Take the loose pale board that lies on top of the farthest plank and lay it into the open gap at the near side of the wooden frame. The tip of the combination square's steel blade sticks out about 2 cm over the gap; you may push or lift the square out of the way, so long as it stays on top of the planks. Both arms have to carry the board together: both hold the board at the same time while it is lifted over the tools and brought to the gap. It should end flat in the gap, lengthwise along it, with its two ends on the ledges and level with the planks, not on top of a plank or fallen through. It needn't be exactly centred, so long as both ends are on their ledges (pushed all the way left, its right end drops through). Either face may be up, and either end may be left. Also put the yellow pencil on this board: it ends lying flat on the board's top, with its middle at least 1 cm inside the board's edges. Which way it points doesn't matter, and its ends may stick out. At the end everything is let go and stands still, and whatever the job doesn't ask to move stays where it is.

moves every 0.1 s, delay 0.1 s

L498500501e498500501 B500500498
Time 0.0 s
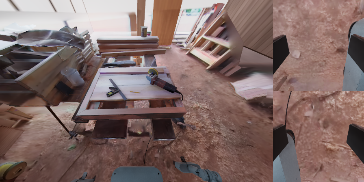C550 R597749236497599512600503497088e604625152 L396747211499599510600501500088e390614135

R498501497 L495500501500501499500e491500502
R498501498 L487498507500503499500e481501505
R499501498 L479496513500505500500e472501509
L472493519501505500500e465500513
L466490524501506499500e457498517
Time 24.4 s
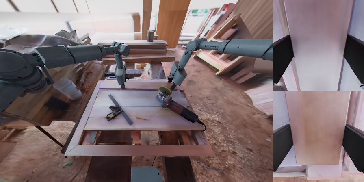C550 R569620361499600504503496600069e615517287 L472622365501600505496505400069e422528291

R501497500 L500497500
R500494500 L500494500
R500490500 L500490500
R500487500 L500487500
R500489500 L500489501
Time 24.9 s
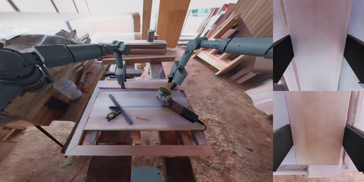C550 R569617361499600504504496600069e615516287 L471619365501600505496505400069e423527291

R500495500 L500495501
hold
hold
hold
R501494500 L500493500
R501488499501500500490 L500487499
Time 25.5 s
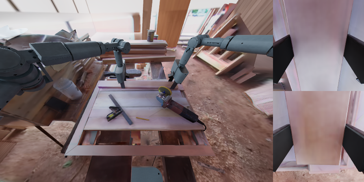C550 R569616360499600504504496600069e615514286 L471617365501600505495505400069e423526290

R500485499 L501485499501500500490
R500485499 L501485499
R501486500501499500490 L500485500
R501486500 L500486500501500500490
R500485499502500500490 L500485499502500499490e492488499
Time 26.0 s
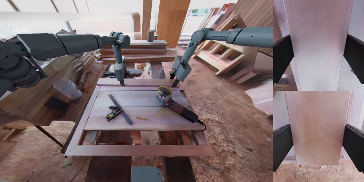C550 R569608360499600505504495600069e616510285 L472610364500600506495506400069e421521290

R500486499 L500485499
R501486499 L500485499
R500485500501499500490 L500485499501500500490
R500490500 L500490500
R501490499 L500489499
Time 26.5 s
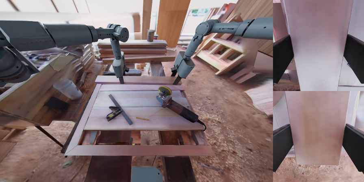C550 R569601359499600507504493600069e617505283 L472603364501600508495508400069e419515289

R501487498 L500487498
R500485499501500500490 L501485498
R500485499 L501486498501500500490
R501488499 L500488498
R501491495 L500490494
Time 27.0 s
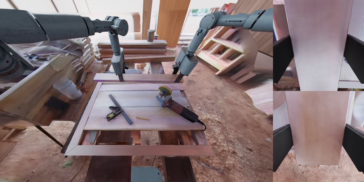C550 R570595358499600508503492600069e618502281 L472596363501600509496509400069e417511288

R501491490 L501491491
R502490490 L501490489
R502491490501499500490 L501491489
R502491490 L501490489
R501493492 L501493492
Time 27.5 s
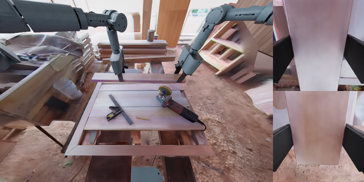C550 R570590353499600508504492600069e622498278 L472592357501600509496509400069e413506286

R501496492 L501496491
R502497489 L501497488
R502496487 L501496486
R501497487 L501496487
R502497488499499500490 L501496487500499500490
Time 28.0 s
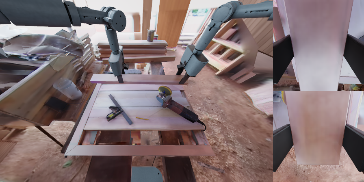C550 R571589347499600508504492600069e625495275 L473591352501600509496509400069e410502285

R501497493 L500498492
R501498492 L500498492
R501499488 L501498488
R502499487 L501498487499500501490
R502498487 L501498487
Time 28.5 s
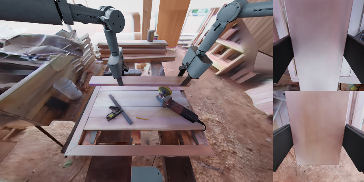C550 R571588341499600507503493600069e628492272 L473590345501600508496508400069e407498283

R502498487499499500490 L502498486
R501498492 L500498490
R501499492 L500499491e494499499
R501500488 L501500488499500500490e493498499
R502499487 L502500486
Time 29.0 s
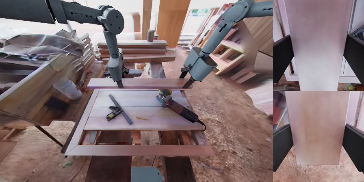C550 R572588335499600506502494600069e631490269 L474590338501600507497507400069e405496282

R502499487 L501499486
R501500487 L501499487
R501500492 L500499492
R501500492 L500499491
R501500489499499500490 L501500488
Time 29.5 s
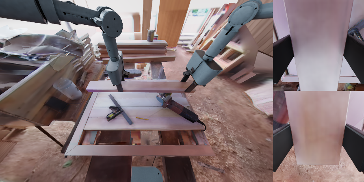C550 R572588330499600506502494600069e634488266 L474590332501600507497507400069e403493281

R502500487 L501500486
R502500487 L501500486
R502500487 L500500487499500500490
R501500492 L500500492
R501500492 L501500492
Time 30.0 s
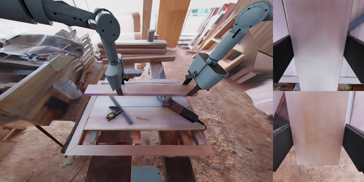C550 R573589323499600505502495600069e637487263 L475591326501600506497506400069e401491279

R501500488 L501500488
R501500487 L500500486
R501501487499499500490 L500500486
R502501487 L501501487
R502500492 L501500492
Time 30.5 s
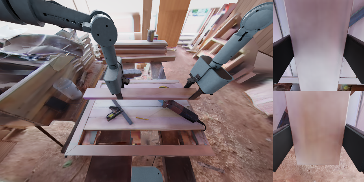C550 R573589317499600505501495600069e639486261 L475591319501600505498505400069e400489278

R501500492 L500500492
R501502488 L500501489
R501502487 L500502486499500500490
R501501487 L500502486
R502501487 L501501487
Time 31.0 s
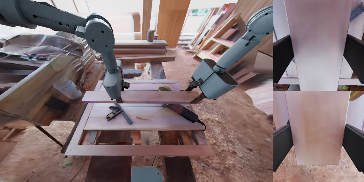C550 R574590311499600504502496600069e641485258 L476592313501600505498505400069e399487277

R502501492 L500500492
R501501492499499499490 L500501492
R501502489 L500502488
R501503487 L500502486
R501502487 L500502487499500501490
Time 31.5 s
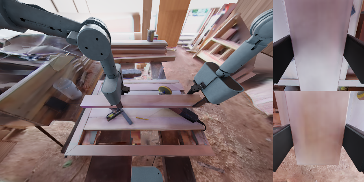C550 R574591305499600503501497600069e642484257 L476594306501600504499504400069e398486276

R502502487 L501502487
R502501492 L501501492
R501502492 L500502492
R500503489 L500503489
R501503487499500500490 L500503486
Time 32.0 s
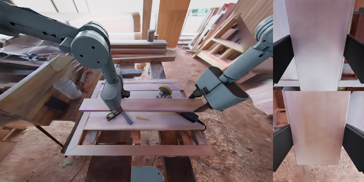C550 R574593300499600503501497600069e644483255 L477595302501600504499504400069e398485275

R501503487 L500503487
R501504487 L500503487499500500490
R501505488 L500504488
R501505488 L500506488
R501505488499499500490 L500506487
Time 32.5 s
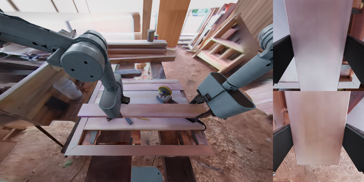C550 R575595293499600502501498600069e645483253 L477597294501600503499503400069e399483274

R501506488 L500506487
R501506487 L500505488
R501506487 L499506488499500500490
R501506488 L500506488
R501507488 L500506488
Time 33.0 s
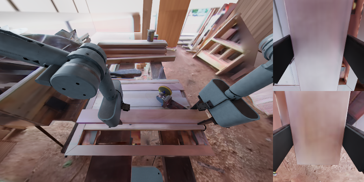C550 R575599286499600501501499600069e647483252 L477601288501600502499502400069e399483274

R501507489499500500490 L500507488
R501507489 L500507489
R501507489 L499507489499500501490
R500507489 L499508489
R501508489 L500509489
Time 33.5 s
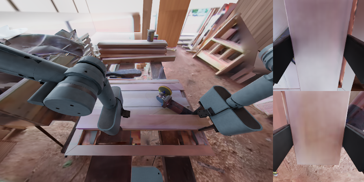C550 R575602281499600501501499600069e647483251 L477604282501600501499501400069e401482273

R501509489 L500508489
R501508489 L500508489
R501509490 L500509490
R500509491 L499509491e501504503
R500508492 L499508492e501504503
